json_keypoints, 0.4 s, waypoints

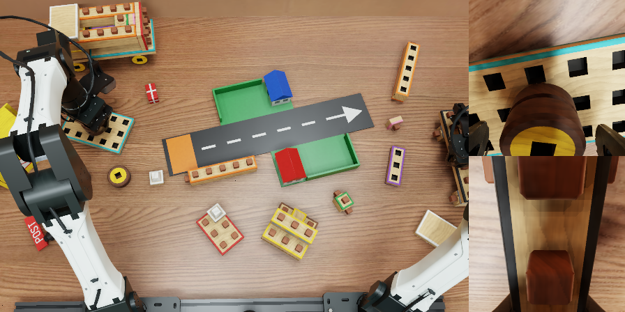R 321 -486 36, 1 -1 -100, 5 -100 1, 30. L 434 365 53, 1 -1 -100, -50 -86 0, 75. Camera 31 40 899, 34 -1 -94, -2 -100 0
{"right": {"points": [319.8, -484.9, 156.1, 319.3, -460.7, 35.9, 321.9, -511.1, 36.4]}, "left": {"points": [432.6, 366.2, 173.2, 410.1, 323.7, 53.4, 458.2, 405.9, 53.1]}}

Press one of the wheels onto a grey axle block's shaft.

{"right": {"points": [319.2, -485.6, 156.5, 320.0, -476.1, 36.5, 320.9, -496.1, 36.6]}, "left": {"points": [428.5, 366.6, 178.0, 416.6, 342.3, 57.9, 445.1, 390.1, 58.3]}}
